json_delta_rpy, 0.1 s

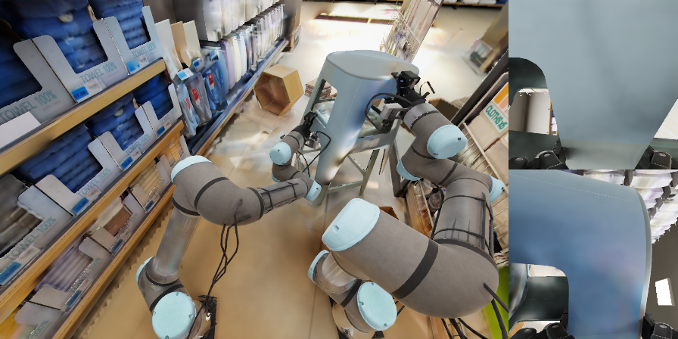R 570 -431 644, 100 0 5, -5 2 100, 70. L 690 -239 417, 78 -62 -8, -6 5 -100, 74. Camera -111 67 969, 68 -3 -73, -4 -100 -1

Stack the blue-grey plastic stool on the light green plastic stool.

{"right": {"position": {"x": -0.1, "y": 0.0, "z": -4.4}, "rotation": {"roll": -0.1, "pitch": -0.1, "yaw": 0.1}, "grip": 0.35}, "left": {"position": {"x": 0.0, "y": -0.1, "z": -4.3}, "rotation": {"roll": -0.3, "pitch": 0.0, "yaw": 0.2}, "grip": 0.41}}
